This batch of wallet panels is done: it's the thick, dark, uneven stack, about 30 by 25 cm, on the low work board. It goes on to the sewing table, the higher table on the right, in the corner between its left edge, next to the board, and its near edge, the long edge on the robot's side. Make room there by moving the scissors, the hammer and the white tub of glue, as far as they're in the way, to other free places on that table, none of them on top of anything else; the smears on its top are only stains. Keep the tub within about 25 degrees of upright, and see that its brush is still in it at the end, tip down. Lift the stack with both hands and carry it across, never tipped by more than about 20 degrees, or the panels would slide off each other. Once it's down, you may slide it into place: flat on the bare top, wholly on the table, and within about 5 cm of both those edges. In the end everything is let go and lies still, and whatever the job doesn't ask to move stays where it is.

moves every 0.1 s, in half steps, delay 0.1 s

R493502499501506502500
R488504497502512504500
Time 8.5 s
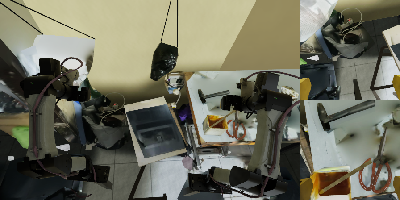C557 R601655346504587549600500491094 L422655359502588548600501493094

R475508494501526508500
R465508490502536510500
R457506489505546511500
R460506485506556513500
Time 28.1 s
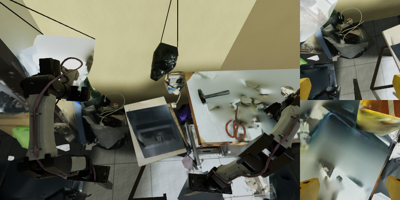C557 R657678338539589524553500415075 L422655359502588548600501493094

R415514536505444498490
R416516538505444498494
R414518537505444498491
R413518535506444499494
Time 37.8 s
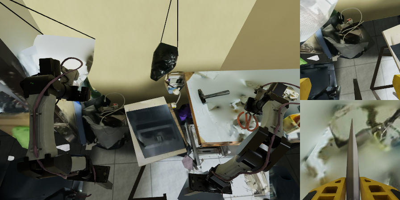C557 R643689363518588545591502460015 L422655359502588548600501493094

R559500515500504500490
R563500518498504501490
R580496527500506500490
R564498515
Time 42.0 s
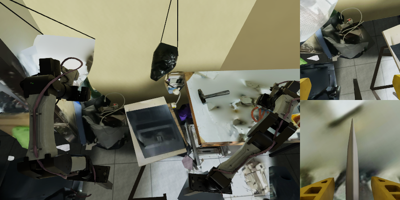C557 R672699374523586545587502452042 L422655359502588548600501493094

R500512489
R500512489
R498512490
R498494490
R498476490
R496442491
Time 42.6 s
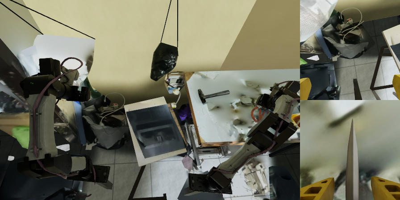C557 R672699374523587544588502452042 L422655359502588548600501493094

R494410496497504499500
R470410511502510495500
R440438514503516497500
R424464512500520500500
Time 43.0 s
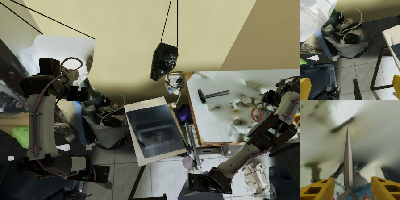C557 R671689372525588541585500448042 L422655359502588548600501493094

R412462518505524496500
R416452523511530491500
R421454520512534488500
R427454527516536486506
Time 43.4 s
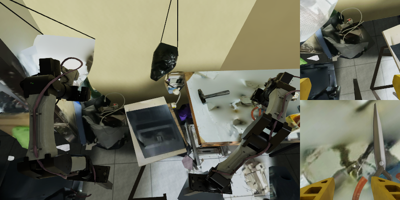C557 R654689373526590536581500441042 L422655359502588548600501493094

R430456530518536485506
R431460527518538485500
R430460525518538485500
R430458525518540485500
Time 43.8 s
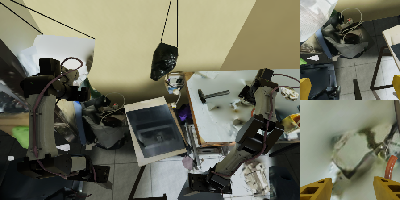C557 R640688376534588533573497432048 L422655359502588548600501493094

R431458523518538485500
R428460520518540485500
R424464512516540486500
R425464510514540487500
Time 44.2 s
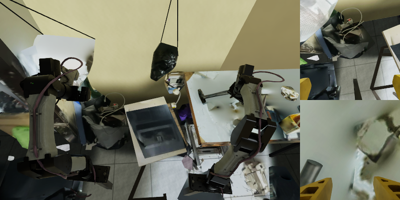C557 R626687380542585530563496423048 L422655359502588548600501493094

R425466508515540489506
R428466511515542489506
R430468516514542487500
R427480518512540488500
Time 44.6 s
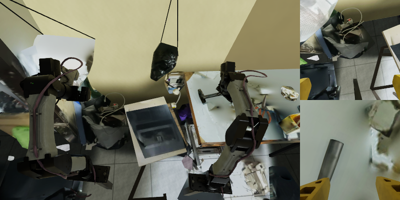C557 R612684382549583527552497414054 L422655359502588548600501493094

R426488512508540488500
R433486506508538488500
R455484503508532488500
R467490500506530489500
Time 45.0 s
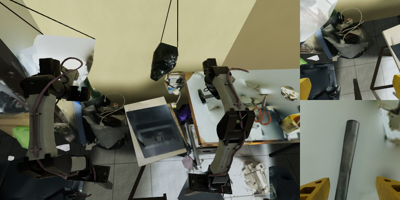C557 R600684385554581522540498408054 L422655359502588548600501493094

R476496500506526489500
R476500504506524489500
R474502505506518489500
R476498506504516489500
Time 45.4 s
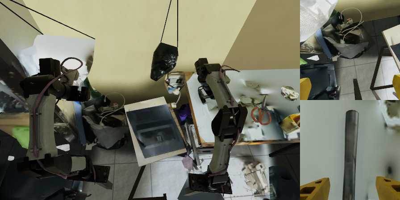C557 R595686385557580517530498405054 L422655359502588548600501493094

R492496506505512491500
R502498505505510491500
R510502502504506489500
R512506503502504490500
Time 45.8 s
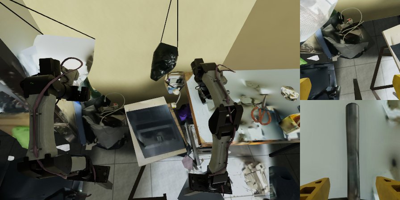C557 R594687386558580515526499404054 L422655359502588548600501493094

R511506506502504490500
R509496509505502491500
R506492508507502490500
R508492507505502491500
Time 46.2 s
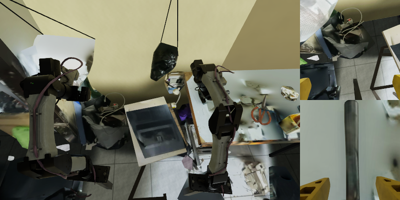C557 R594689386559580514526498404054 L422655359502588548600501493094

R507490506505502491500
R507486506505502491500
R507486506505502491500
R507486506505502491500
R507486506505502491500
R506486504505502491500
R507486506505502491500
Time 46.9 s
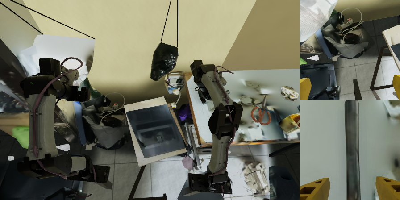C557 R594690386559580514526498403054 L422655359502588548600501493094

R504488505503502492500
R504490505504502494500
R504490505504502494500
R502490505504502494500
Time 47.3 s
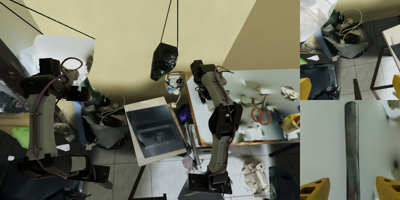C557 R595689386560579514526498403054 L422655359502588548600501493094

R502490505504502494500
R502490505504502494500
R502490504505502496500
R502490504505502496500
R502492504
R502492504
R500492504
R500492504
R500492504
R500492504
R500492504
R514502507
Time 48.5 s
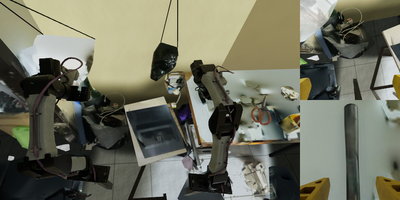C557 R595689386561578515525498403054 L422655359502588548600501493094

R529514506
R534528507
R539538504
R526530504
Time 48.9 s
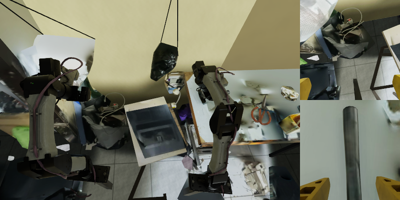C557 R600694387562577513523498403054 L422655359502588548600501493094

R511522506
R501516506504496500500
R500512504
R499502503504496500460
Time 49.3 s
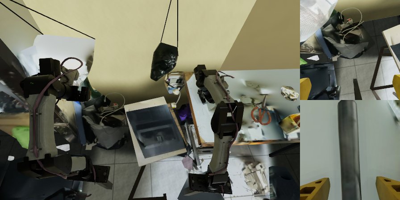C557 R602698387562577513523498403054 L422655359502588548600501493094

R497500499503496501460
R495500494499496503464
R496500491497496503478
R496500491497496503478
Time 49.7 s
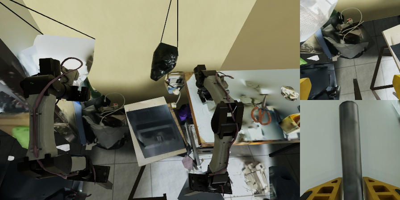C557 R602699388563576515523500403022 L422655359502588548600501493094

R496500491497496503478
R494486492
R494470492
R496446491
R496424491
R497418499
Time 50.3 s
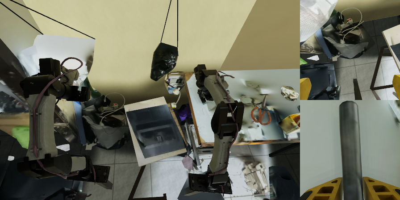C557 R602697387562577513523498403022 L422655359502588548600501493094

R500428500
R502456495
R502478495
R501490497
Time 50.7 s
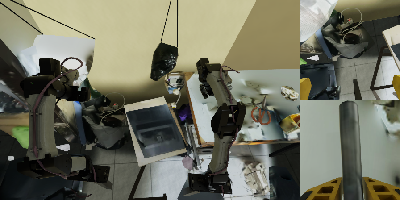C557 R601687387561577515523500403022 L422655359502588548600501493094

R501490502
R501486506
R501484506
R501484506
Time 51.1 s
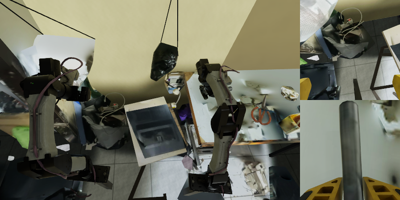C557 R601688387561578513523498403022 L422655359502588548600501493094

R501484506
R501484506
R501484506
R501484506
R501484506
R501484506
R501484506
R502484505
R502488504
R501492502
R501494502
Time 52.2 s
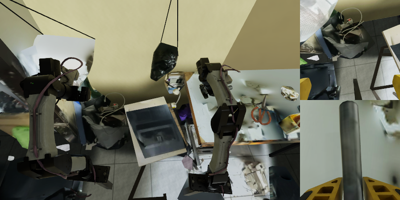C557 R601687387561578514524499403022 L422655359502588548600501493094

R503494501
R503496501
hold
hold
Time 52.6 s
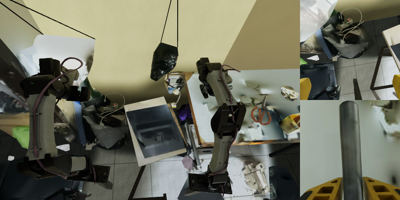C557 R601686387561578515524499403022 L422655359502588548600501493094

R520498504501498497490
R536498506501496497490
R562498511502492499490
R585498512502488499490
R577490511504488500490
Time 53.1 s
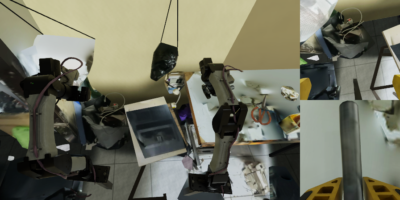C557 R607688388561578513526496404022 L422655359502588548600501493094

R575476514509484500490
R571462521513480500490
R574458523515478500490
R550458523515482500490
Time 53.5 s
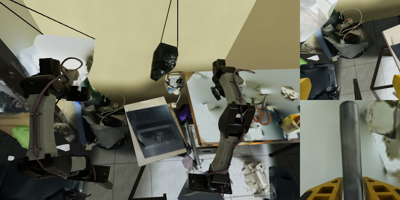C557 R622691389560579514532493405022 L422655359502588548600501493094

R558462522515484500490
R563464522513482500490
R574466528515480500490
R555464525515484500490
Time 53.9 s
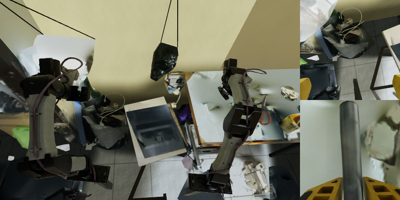C557 R633691389558580517537493408022 L422655359502588548600501493094

R562464529517484499490
R565466536517482499490
R575466545519478498490
R557470544519482498490
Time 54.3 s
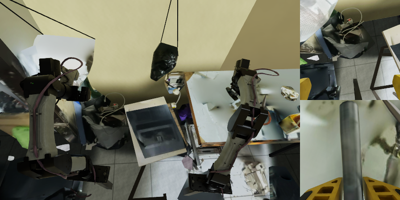C557 R644689389556580521542494410022 L422655359502588548600501493094

R566480543516482497490
R568486544513480499490
R580484549515478500490
R558480546517482499490
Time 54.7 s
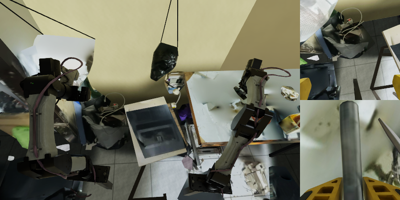C557 R654689391555580523547494412022 L422655359502588548600501493094

R564484539514482498490
R564484539514482498490
R566486545516480497490
R544504539515482500490
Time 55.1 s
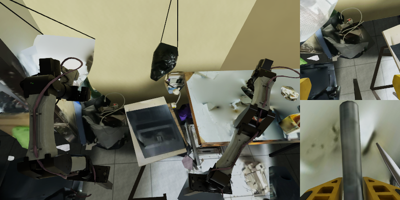C557 R666690394553580528552495415022 L422655359502588548600501493094

R527516530513486499490
R514518531514490498490
R509508533516492497490
R504498538520492495490
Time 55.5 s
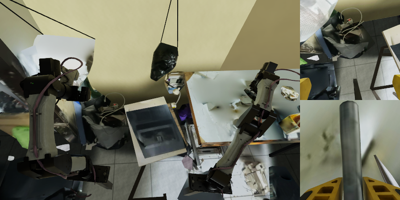C557 R670696392551582526554493416022 L422655359502588548600501493094

R504492538522494495490
R504496533520494495490
R497494523515494500490
R492496517512494501490
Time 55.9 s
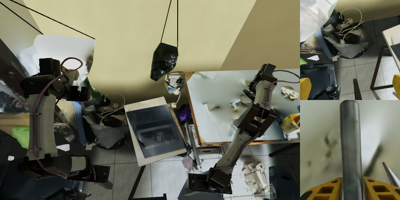C557 R672698395554579530554495416022 L422655359502588548600501493094

R489500514510494502490
R488506512511494504490
R487502510509492505490
R487502510509492505490
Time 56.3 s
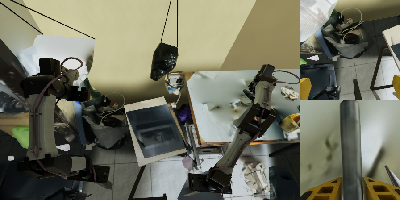C557 R672698396554578531554496416022 L422655359502588548600501493094

R487504510507494506490
R487504510507494506529
R487502510507494506529
R487504510507494506525
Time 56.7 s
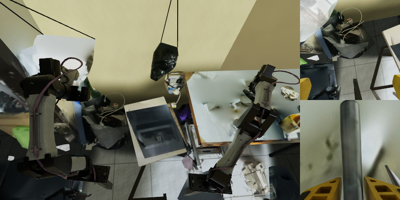C557 R672698396554578532554496416037 L422655359502588548600501493094

R487504510507494506500
R487504510507494506500
R487504510507494506500
R487504510507494506500
R487502510507494506500
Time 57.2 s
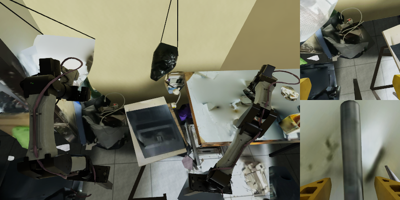C557 R672698396554578532554497416050 L422655359502588548600501493094

R488504508504494505500
R490502507502496505500
R491502504
R491502504
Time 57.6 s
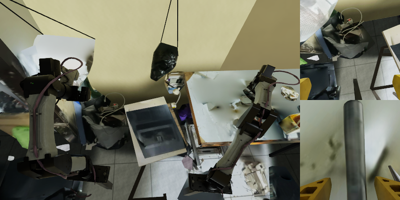C557 R672698396553577534555499417050 L422655359502588548600501493094

R491502504
R491502504
R491502504
R491502504
R493502503
R493502503
R493502503
R493502503
R493502503
R493502503
R493502503
R493502503
R493502503
R493502503
R493502503
R493502503
R495502502
R495502502
R496502500
hold
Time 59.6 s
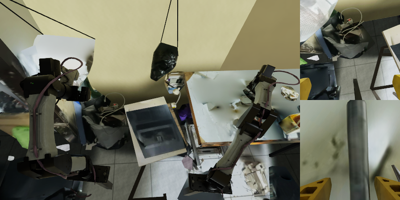C557 R671698397552578535556500417050 L422655359502588548600501493094

hold
R499484498
R499466498
R500436496
R503418497501500497500
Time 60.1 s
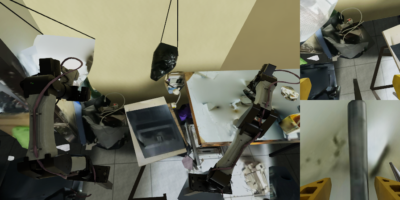C557 R670692397551578536557501418050 L422655359502588548600501493094

R502442495
R474484481490492507500
R447522469484484514500
R431532465483478516500
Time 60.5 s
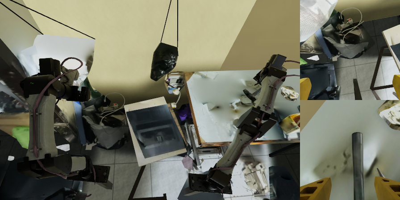C557 R669681396552576540558503418050 L422655359502588548600501493094

R419498471492474512508
R417462481505472506508
R415460482509472505500
R416472483508470507500
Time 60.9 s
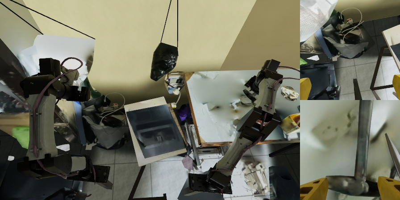C557 R656685389538585538566503425058 L422655359502588548600501493094

R418484484506470508500
R419492486506470508500
R416494483504470509508
R414490484506470508508
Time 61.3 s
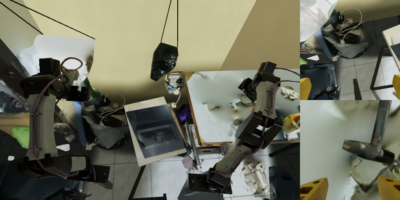C557 R640684384525587542577509436061 L422655359502588548600501493094

R416486485506470508500
R415488482507470510500 L505506496498500496500
R414490480505470511500 L507512492497500493500
R412496476503470512500 L513518490495502489500
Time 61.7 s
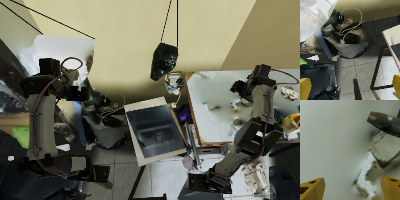C557 R627682380513588547584515448065 L422655359503588548600501493094

R410496475501470513508 L521528484494502481500
R409498473501470513508 L527534477494502476500
R410500471500470513500 L530536475494502472500
R409502469500470513500 L535536475493502470500
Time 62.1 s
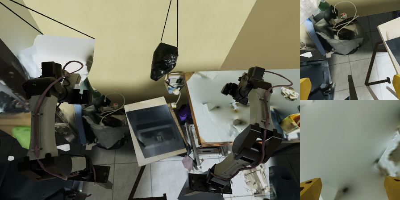C557 R613681376500588548589522460073 L424661356511590542599492492094

R409502469500470513500 L538536478494502468500
R408502467500470513500 L540538477493502466500
R408502467500470513508 L541540475492502464500
R408502467500470513508 L541538475494504463500
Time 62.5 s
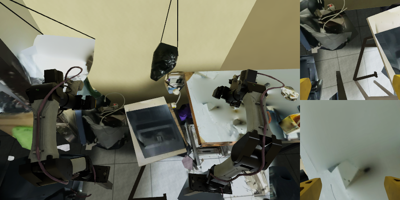C557 R600681372489588547592527471075 L428668352522590537598479492094

R410502466500470513500 L542538476494504463500
R410504466498470514500 L544538476494504463500
R410504466498470514500 L544536476493504461500
R410504466498470514500 L544536476493504461500
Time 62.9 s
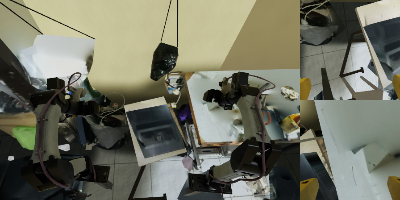C557 R586681367476587544593533485081 L433675348537588531593463494094

R409504464499470516508 L544534476493504461500
R409502464499470516508 L546536475494506463500
R409502464499472516500 L543534474494506463500
R407504465499472516500 L543534474494506463500
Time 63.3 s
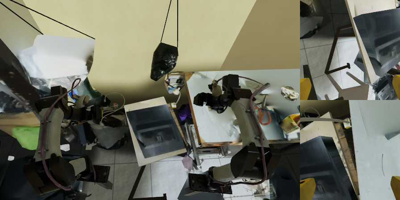C557 R570681361462584538591541500088 L439684343552582525585447498094

R409508464498474514500 L543532474496506462500
R411508468498478514500 L543532474496506462500
R413512474500482513506 L543534474496504462500
R413514478501486513506 L544534476496504462500
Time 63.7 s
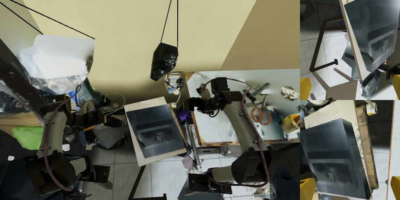C557 R557682356453583530588545511089 L443691339563575520576435500094

R415516482501488513500 L542536476496504462500
R417528487502494510500 L541542479495504460500
R422538494503500507500 L540550482494504459500
R431544498504504505500 L539550484495504460500
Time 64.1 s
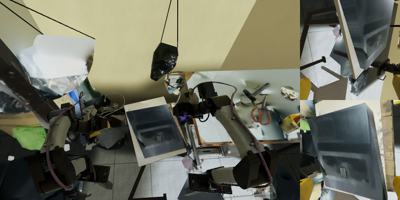C557 R542687350447581524585550519094 L449701334576564514564423504094

R455554512506508504500 L536554492498504461500
R476560524508510503500 L535554499499502465500
R489558529509510500500 L529550502501502469500
R494552531509508500500 L527542505504500474500
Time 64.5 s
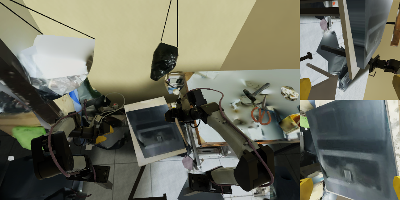C557 R536695348446581523584551518094 L453711332584554510553416510094

R497548532509504500500 L521534508507500477500
R502550530506504499500 L520528506506500480500
R506546524 L518522505502500481500
R505540522 L517516503503502483500
